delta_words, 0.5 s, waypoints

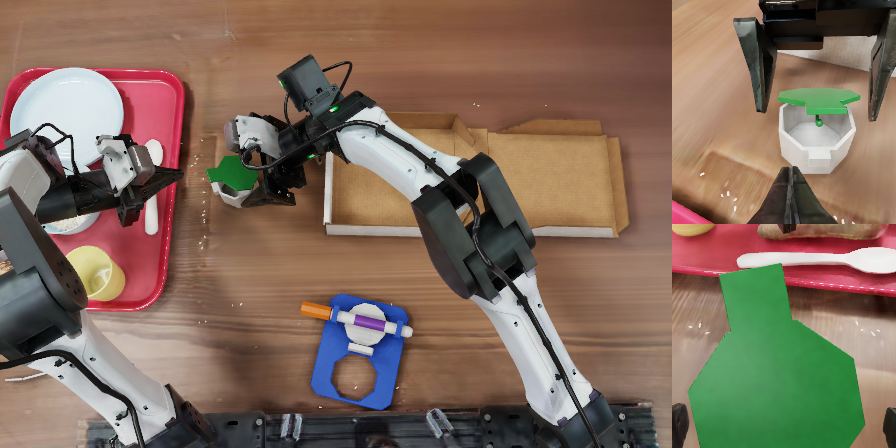R -147 856 338, -80 57 -21, -20 9 98, 92. L -245 812 319, 83 41 37, 39 3 -92, 0. Camera 905, -1 96 29, 100 1 0

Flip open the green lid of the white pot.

R left 4 down 4 tipaway 3 ccw 12 tipleft 6 close 8 L right 4 down 4 near 7 tipnear 2 tipright 1
